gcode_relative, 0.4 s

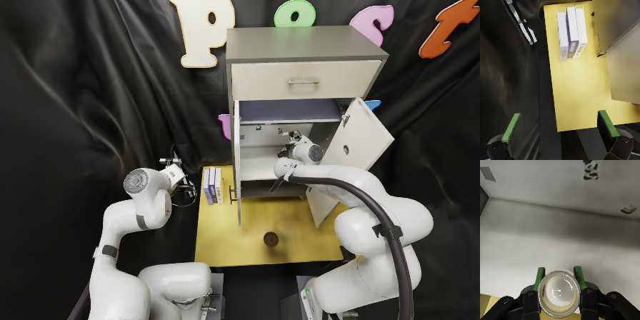R 654 -162 509, 66 18 -73, 28 -96 1, 39. L 344 355 601, 46 -1 -89, 0 -100 2, 91. Camera -92 64 1339, 64 3 -77, 3 -100 -1

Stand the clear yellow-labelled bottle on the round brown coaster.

T1 G91 G1 X0.1 Y0.5 Z0.5 A0.0 B0.0 C0.0 S0.2
